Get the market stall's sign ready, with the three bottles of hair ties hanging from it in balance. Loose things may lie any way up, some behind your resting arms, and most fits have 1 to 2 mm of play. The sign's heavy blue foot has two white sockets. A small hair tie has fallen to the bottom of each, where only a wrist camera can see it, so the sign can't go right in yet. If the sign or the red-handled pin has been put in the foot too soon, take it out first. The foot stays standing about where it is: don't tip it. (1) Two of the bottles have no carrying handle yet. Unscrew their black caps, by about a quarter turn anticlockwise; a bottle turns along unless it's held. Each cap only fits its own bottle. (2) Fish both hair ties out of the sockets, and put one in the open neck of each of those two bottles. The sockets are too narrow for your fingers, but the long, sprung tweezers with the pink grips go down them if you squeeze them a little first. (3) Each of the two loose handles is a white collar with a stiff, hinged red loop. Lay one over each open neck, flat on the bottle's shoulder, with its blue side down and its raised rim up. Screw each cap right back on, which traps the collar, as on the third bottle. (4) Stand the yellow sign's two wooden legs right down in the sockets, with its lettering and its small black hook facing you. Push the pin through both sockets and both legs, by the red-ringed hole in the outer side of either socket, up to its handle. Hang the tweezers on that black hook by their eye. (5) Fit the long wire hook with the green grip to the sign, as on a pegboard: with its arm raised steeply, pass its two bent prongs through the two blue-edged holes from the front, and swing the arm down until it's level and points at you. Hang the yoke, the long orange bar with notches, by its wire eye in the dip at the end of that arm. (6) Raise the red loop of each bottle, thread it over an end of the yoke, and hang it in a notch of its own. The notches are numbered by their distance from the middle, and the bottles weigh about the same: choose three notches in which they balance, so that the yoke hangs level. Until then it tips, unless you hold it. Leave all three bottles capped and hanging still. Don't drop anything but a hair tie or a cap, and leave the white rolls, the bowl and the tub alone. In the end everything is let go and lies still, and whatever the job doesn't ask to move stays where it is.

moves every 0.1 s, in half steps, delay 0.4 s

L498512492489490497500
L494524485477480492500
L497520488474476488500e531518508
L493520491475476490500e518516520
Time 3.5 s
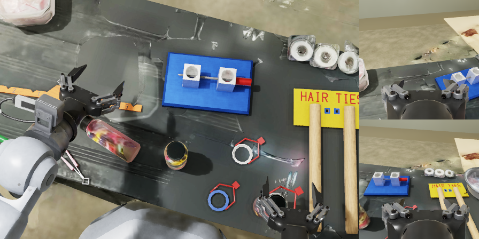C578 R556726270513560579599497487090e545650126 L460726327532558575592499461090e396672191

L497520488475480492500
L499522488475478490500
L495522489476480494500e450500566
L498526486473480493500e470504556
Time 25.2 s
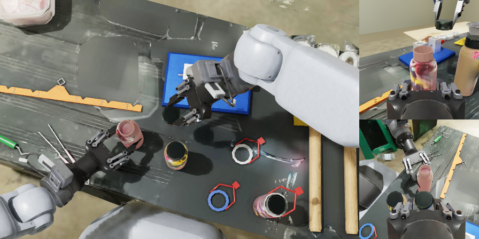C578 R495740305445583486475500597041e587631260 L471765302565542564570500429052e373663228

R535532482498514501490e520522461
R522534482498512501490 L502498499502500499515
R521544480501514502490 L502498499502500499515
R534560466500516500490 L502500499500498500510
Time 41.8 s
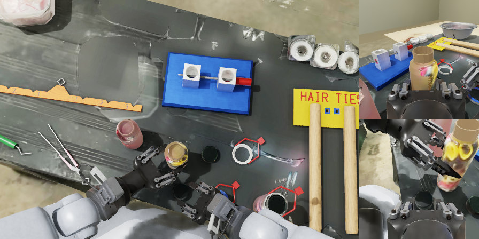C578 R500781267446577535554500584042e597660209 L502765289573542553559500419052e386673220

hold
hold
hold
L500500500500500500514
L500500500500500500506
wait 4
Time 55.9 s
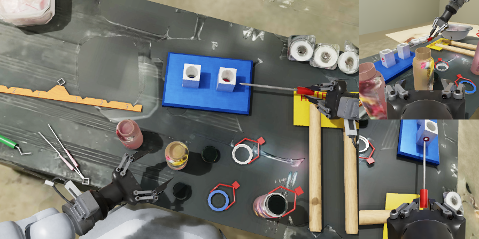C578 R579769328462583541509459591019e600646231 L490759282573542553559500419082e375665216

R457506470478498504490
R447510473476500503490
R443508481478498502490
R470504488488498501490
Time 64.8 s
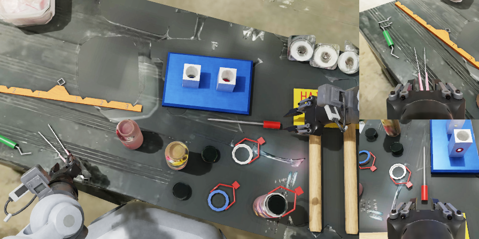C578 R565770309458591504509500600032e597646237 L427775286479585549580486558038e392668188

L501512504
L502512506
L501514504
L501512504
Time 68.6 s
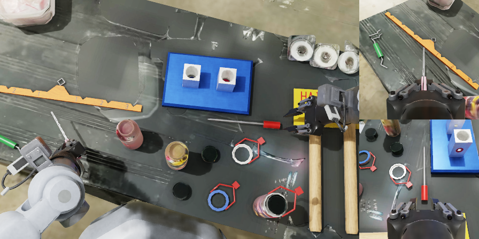C578 R565770309458591504509500600032e597646237 L434758296483588545581486557011e391671195

L583450546497504490490
L578472535497504490490
L573486525493504491490
L546492516497502497490e512510544
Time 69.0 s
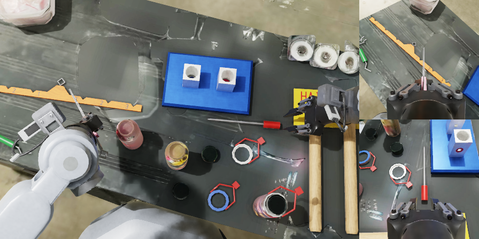C578 R565770309458591504509500600032e597646237 L448743306489590541581484556011e401678204

L548496516499502496490e506506546
L558502513495506495490
L576500519494506493490
L547500514
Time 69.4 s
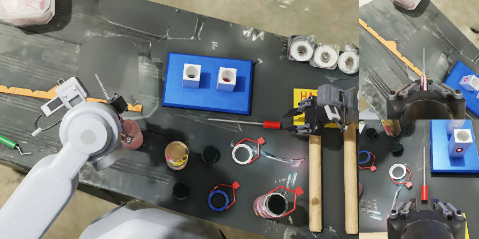C578 R565770309458591504509500600032e597646237 L463737312496592539582481554011e411684214

L549500511496502495490e504500551
L560502515494502493490e513502556
L571498524496506495490
L549500511497504497490
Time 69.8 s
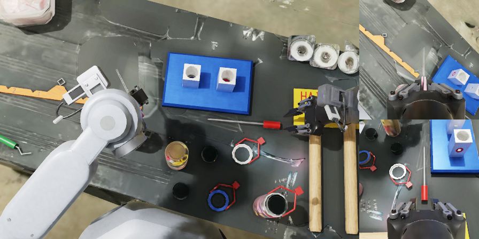C578 R565770309458591504509500600032e597646237 L474737315500593536582480553011e415685222

L546500510495502497490
L558500515495502495490e600506485
L576502512492502492490
L541502514495502497490
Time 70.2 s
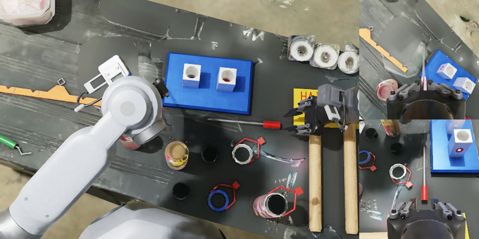C578 R565770309458591504509500600032e597646237 L485738318505594533583478552011e421686229

L544500515496502495490
L558502515494502493490
L572498522494504493490
L545498514e492490562
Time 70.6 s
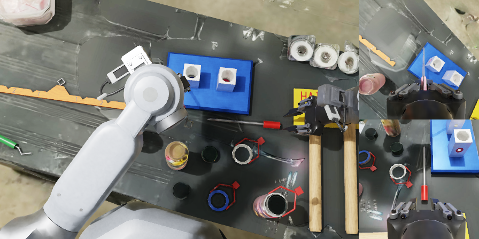C578 R565770309458591504509500600032e597646237 L497738320509595529583477550011e436687229

L545498514498504499490e495490557
L557500519497504497490
L574498521496504493490
L549500511496504495490e504486551
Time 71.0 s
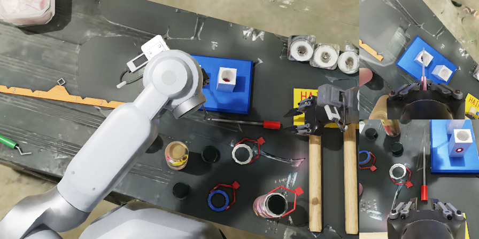C578 R565770309458591504509500600032e597646237 L508738323514596525583475551011e439686238

L545500513497504497490e502482553
L555502520497504497490
L569498518496504495490
L547498512e509476554
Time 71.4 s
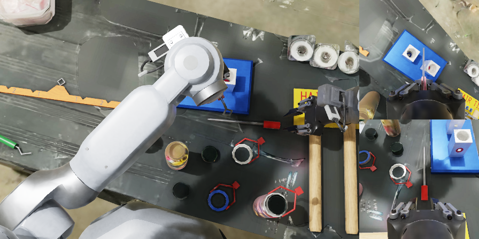C578 R565770309458591504509500600032e597646237 L518738325517596522583474550011e442684247

L535500513498502499490e501478549
L531502514498504499490
L532500512
L531498506498502499490e504480536
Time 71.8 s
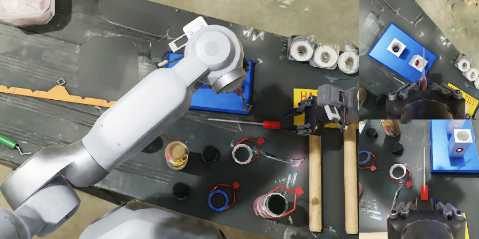C578 R565770309458591504509500600032e597646237 L531738328522596518583472549011e445680258

L524498506e496478538
L514498513502502499490
L514500506
L514500505499500498490e494482531
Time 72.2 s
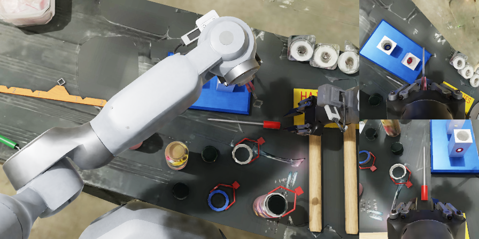C578 R565770309458591504509500600032e597646237 L537739329524596516583472548011e446676265

L518498505e490476540
L510498512501502502490
L507500504
L505498503
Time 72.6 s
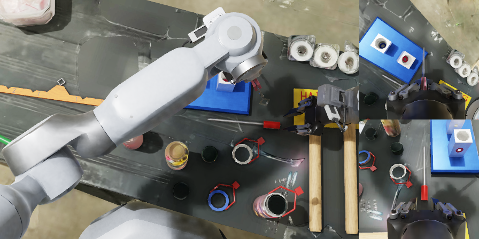C578 R565770309458591504509500600032e597646237 L540739331524596515583471548011e447674269

Le490490515
L504498501e490490515
L499498504
hold
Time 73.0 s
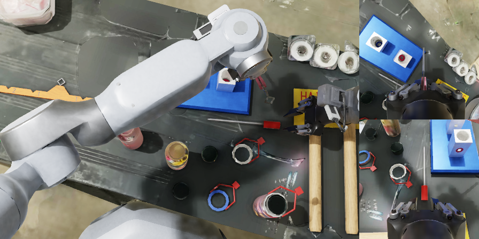C578 R565770309458591504509500600032e597646237 L542739331525596514583471548011e446670274

hold
hold
L495490504491492490490
L489484505483482482490
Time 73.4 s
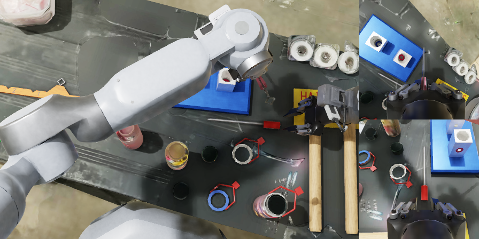C578 R565770309458591504509500600032e597646237 L543739331525596514583471547011e445669276

L480482512480476481490
L487482506478476479490e454494515
L487482506478478479490e450488520
L478482517483480484490
L488482510480478481490
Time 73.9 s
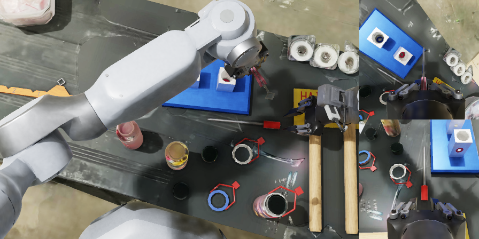C578 R565770309458591504509500600032e597646237 L541737332532594509577469556011e442670276

L489484505478476479490
L483492507478476479490e459502495
L483494507480478479490e461504494
L477502508481480483490
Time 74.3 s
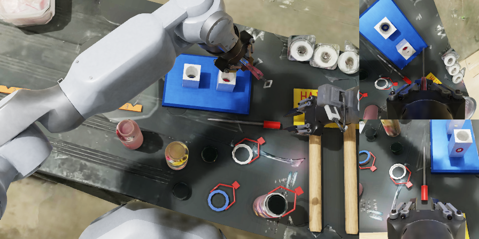C578 R565770309458591504509500600032e597646237 L539733333545589500562469572011e434669277

L487500504478478481490
L483506507476476482490
L481510507476476482490
L481514507478476481490e511530451
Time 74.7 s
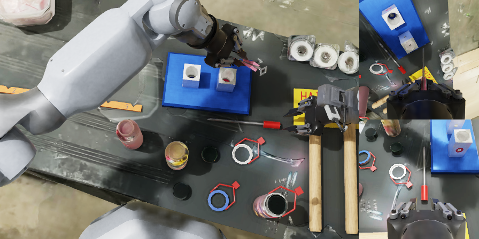C578 R565770309458591504509500600032e597646237 L536731334558581495545473586011e428671275

L481516507478476479490e522532446
L488514501478478479490
L485514504481482483490
L490510503486486487490
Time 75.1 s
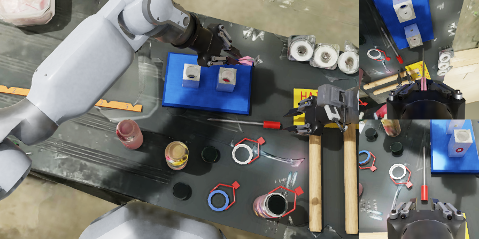C578 R565770309458591504509500600032e597646237 L534731335570571493527483595011e426674269

L490510503484486488490e527516470
L492510502482484486490e536516465
L492510502484484486490
L492508500492492494490
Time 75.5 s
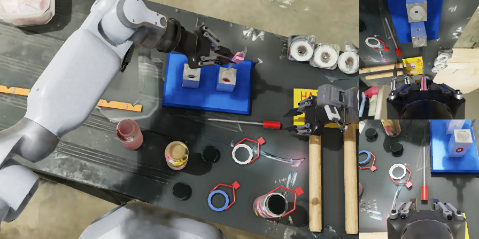C578 R565770309458591504509500600032e597646237 L531733336579561494512493599011e428679261

L498504499
hold
hold
L504528501498498499490
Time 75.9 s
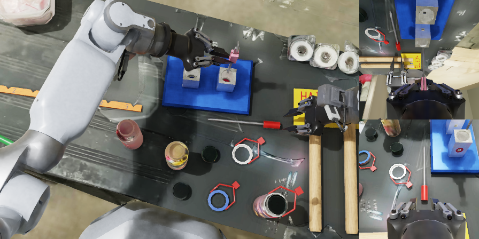C578 R565770309458591504509500600032e597646237 L529735337585553496503503600011e432681257

L507552502
L506558498494498500490
L502532501e528498505
L502524501e528498503
L503522503
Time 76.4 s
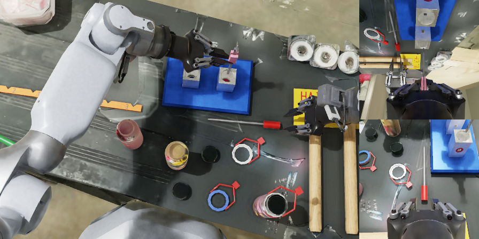C578 R565770309458591504509500600032e597646237 L530736337585553497502503600011e433681256

L499528502
L501524502
L502518501
L500516500
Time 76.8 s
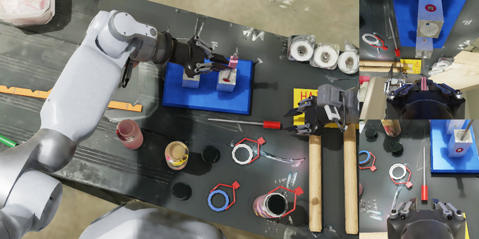C578 R565770309458591504509500600032e597646237 L530746337585552496501505600011e438680258

L500516500
L500514500e515498502
L502514499e517498502
L502504501500500500514
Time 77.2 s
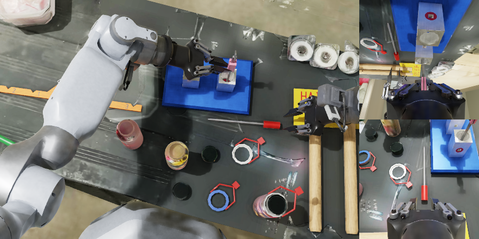C578 R565770309458591504509500600032e597646237 L530750337585552496501506600011e439680259

L501502502500500500508
L501498502500500500505
hold
hold
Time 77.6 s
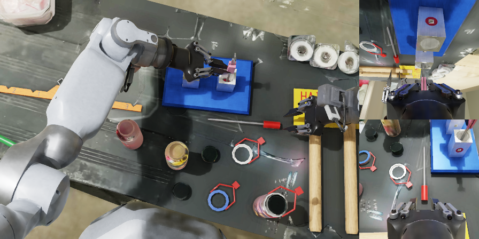C578 R565770309458591504509500600032e597646237 L530753337585552496501506600011e441679260

hold
hold
hold
hold
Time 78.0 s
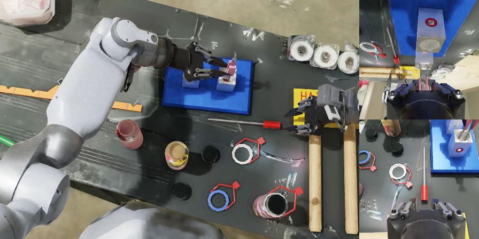C578 R565770309458591504509500600032e597646237 L530753337585553496501506600020e441679260

hold
L502504501
L503510503
L502516501
L500518500
L499512498500500500480
L499506498500500500480
L499504498500500500483
L499504498500500500483
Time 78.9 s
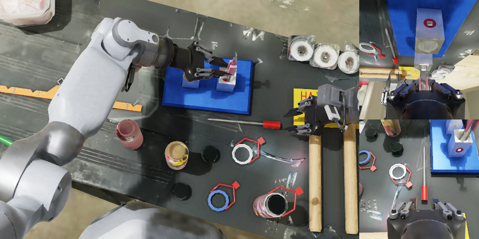C578 R565770309458591504509500600032e597646237 L531755337585553496501506600020e441679261

L498504499500500500483
L498504499
L498504499
L498504499
L498504499
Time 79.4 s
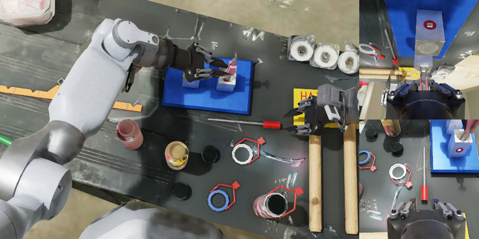C578 R565770309458591504509500600032e597646237 L531755337585552496501505600017e442678261

L499504498
L498504499
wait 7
L500466500
L500430500
L505402505
L506396507
L493398489503498497490
L482396474503496497490
L473420456504494499490
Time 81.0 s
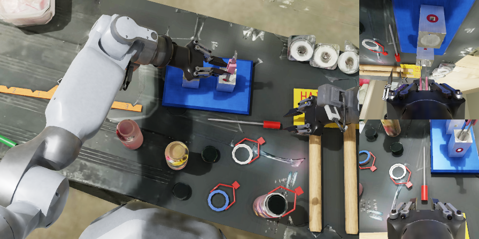C578 R565770309458591504509500600032e597646237 L530748336584553496501507600017e440680258

L470440450504492499490e444518432
L468456444503492497490e438514432
L479474462
L483470461502498499490
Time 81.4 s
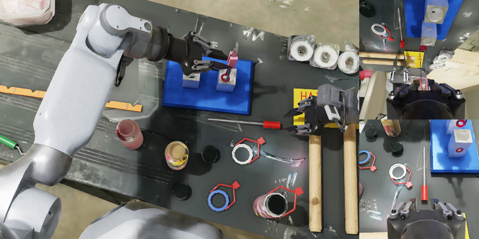C578 R565770309458591504509500600032e597646237 L528730333585553498499507600017e436683249

L475462453502494499490
L468458443501494498490
L477472463
L478476465502494499490
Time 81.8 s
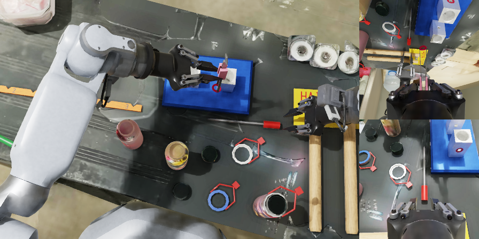C578 R565770309458591504509500600032e597646237 L522724324585553502494506600017e426686237

L470476452502492499490
L462476438502492499490e461490419
L475480463e470492452
L477486461501494498490
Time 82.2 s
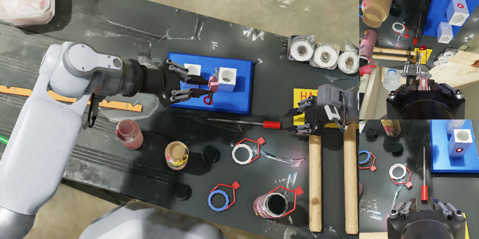C578 R565770309458591504509500600032e597646237 L517720316585553505491506599017e422687227

L470488450501492498490
L465492439499492498490
L477488461
L481488470502496499490
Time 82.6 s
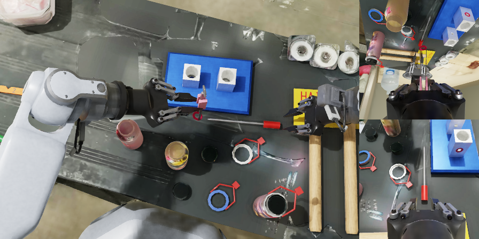C578 R565770309458591504509500600032e597646237 L510717306584554510485505599017e416685213

L482488472502494499490
L483490469
L487492477
L489490484501496498490
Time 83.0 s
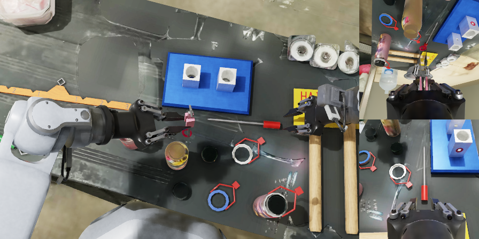C578 R565770309458591504509500600032e597646237 L504717297584553513481506598017e413682201

L490492488
L494492487
L495490489
L495490489501498498490
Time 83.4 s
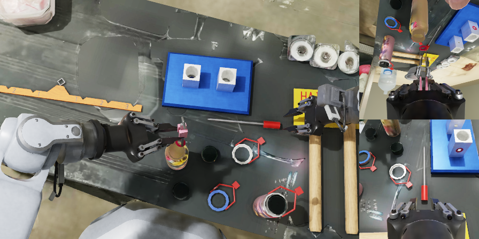C578 R565770309458591504509500600032e597646237 L500716291583554516478505597017e411679193

L493490491
L496492495
L500492500
L502492501
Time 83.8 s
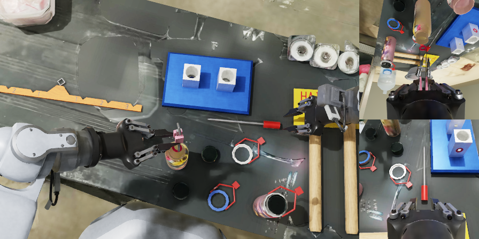C578 R565770309458591504509500600032e597646237 L499716288583553517477505597017e410677189

L502490501
L502490501
L501494502
L501496502
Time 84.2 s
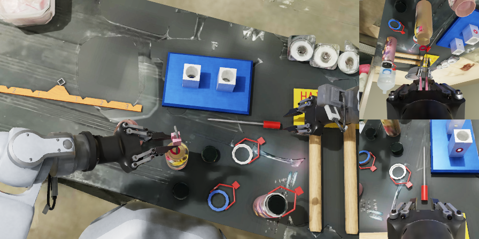C578 R565770309458591504509500600032e597646237 L498716287583553517476505597017e410676187

L502496499
L502496499
L502496499
L502494501
L502494501
L501496502
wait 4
L502514501500498500490
L505528503
L506536500
L506530498
L504522499
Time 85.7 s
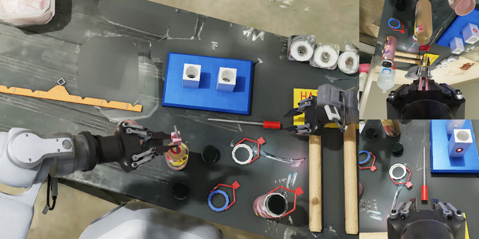C578 R565770309458591504509500600032e597646237 L498716287583553518476505597017e410676187

L502518499
L502518499
L502518501
L502516499
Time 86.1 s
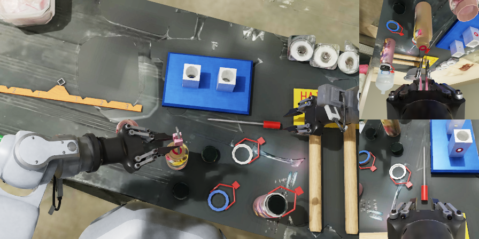C578 R565770309458591504509500600032e597646237 L499721287583553519475505597017e412676187

L502516499
L502510499
L502506499
hold
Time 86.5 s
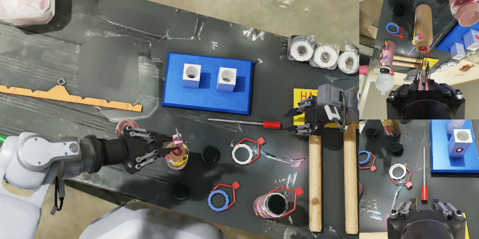C578 R565770309458591504509500600032e597646237 L499724287583553519475505597017e412676187

hold
L502500501501500502514
hold
L502498501500500500496
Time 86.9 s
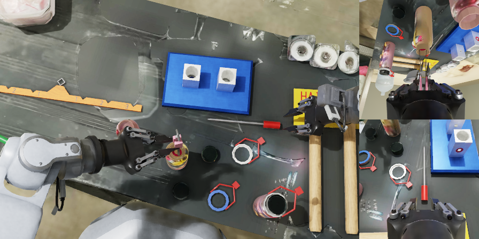C578 R565770309458591504509500600032e597646237 L499726287583553518475505597017e412676187

L502500499500500500490
L502500499500500500492
hold
hold
hold
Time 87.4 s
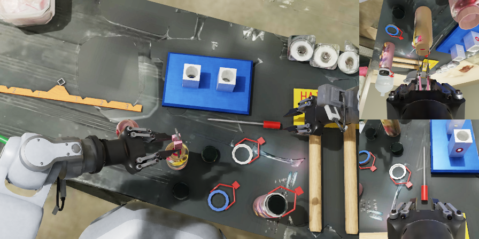C578 R565770309458591504509500600032e597646237 L499726287583553519475505597022e412676187

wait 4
L500482500
L500464500
L501440510500500500481
L500428521500500500481
L506452550504502499489
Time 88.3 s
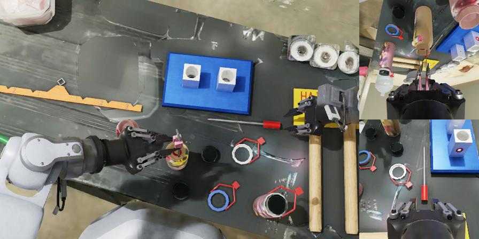C578 R565770309458591504509500600032e597646237 L499726287583553519475505597019e412676187

L511486570504502499490
L510510574502500499490
L511514572
L511516570
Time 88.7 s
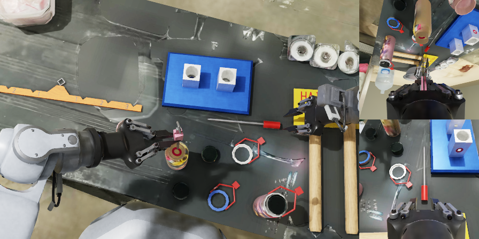C578 R565770309458591504509500600032e597646237 L500715290583553518475506597011e412678190

L511516570
L510524568
L510530566
L509534564498500499490e531510560
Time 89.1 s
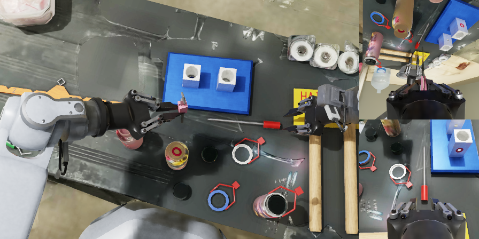C578 R565770309458591504509500600032e597646237 L502716305583553519475504597011e415683204

L509536562e534508557
L509540562
L507540556
L504526536499500498490
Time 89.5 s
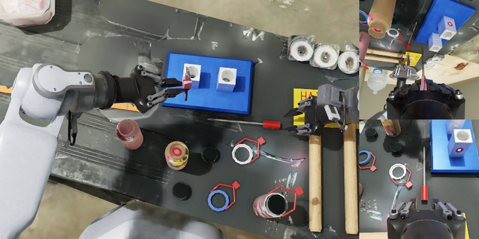C578 R565770309458591504509500600032e597646237 L504720317583553519475504597011e417686216

L504522528
L504522528
L504518530
L504514524
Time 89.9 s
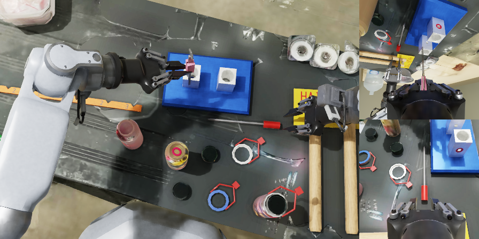C578 R565770309458591504509500600032e597646237 L506728329583552519475505597011e423687227

L503512518e519500517
L502510514e518500514
L502506514
L498506515
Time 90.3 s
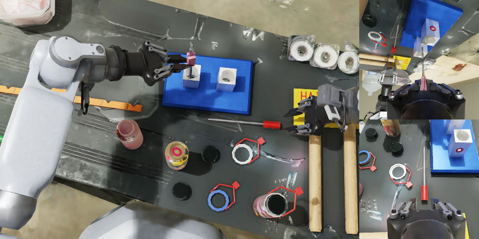C578 R565770309458591504509500600032e597646237 L506732334583552518475505597011e424687232

L500508515
L500508515
L499504511
L499500504
